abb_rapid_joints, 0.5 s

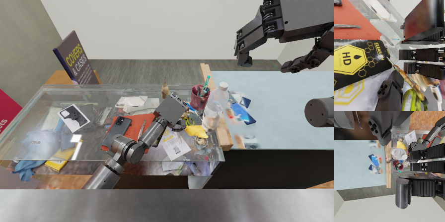R joints -24 81 -99 115 81 -97 155, 387 -254 362, 21 -16 -96, -63 -78 0, 61, tips -59 -56 143, -75 -126 141, -52 -147 140, -6 -90 64. L joints -95 -107 -60 82 1 -5 -144, 483 -32 5, 18 8 -98, 98 -15 17, 7, tips -57 96 113, -56 113 112, -26 118 110, -11 105 32. Torso joints 199. Base. Head 0 50. Camera 58 -1 557, 64 0 -77, 0 -100 0
T_ROB_R: MoveAbsJ [-24.0,81.4,-98.9,114.8,80.8,-97.4,154.7], vmax, fine, tool0;
T_ROB_R: g_MoveTo 61.5;
T_ROB_R: Set_thumb [-58.8,-56.5,142.6];
T_ROB_R: Set_index [-74.9,-126.0,141.3];
T_ROB_R: Set_middle [-52.1,-146.7,140.2];
T_ROB_R: Set_ring [-5.5,-89.9,64.0];
T_ROB_L: MoveAbsJ [-94.8,-107.1,-59.9,81.8,0.9,-4.9,-144.3], vmax, fine, tool0;
T_ROB_L: g_MoveTo 6.6;
T_ROB_L: Set_thumb [-57.0,96.3,113.2];
T_ROB_L: Set_index [-56.3,113.5,112.2];
T_ROB_L: Set_middle [-26.2,117.9,110.1];
T_ROB_L: Set_ring [-11.2,104.8,31.8];
Set_torso [199.3];
Set_base [0.0,0.0,0.0];
Set_head [0.0,49.9];

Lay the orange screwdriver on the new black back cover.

T_ROB_R: g_MoveTo 62.9;
T_ROB_R: Set_thumb [-58.7,-56.9,142.4];
T_ROB_R: Set_ring [-5.5,-89.9,63.9];
T_ROB_L: MoveAbsJ [-95.1,-107.3,-59.9,85.6,-0.3,-10.9,-144.0], vmax, fine, tool0;
T_ROB_L: g_MoveTo 4.1;
T_ROB_L: Set_thumb [-57.0,96.0,113.5];
T_ROB_L: Set_index [-56.2,113.4,112.1];
T_ROB_L: Set_middle [-26.4,118.5,110.6];
T_ROB_L: Set_ring [-11.1,104.8,32.2];
Set_base [0.0,-0.1,0.0];
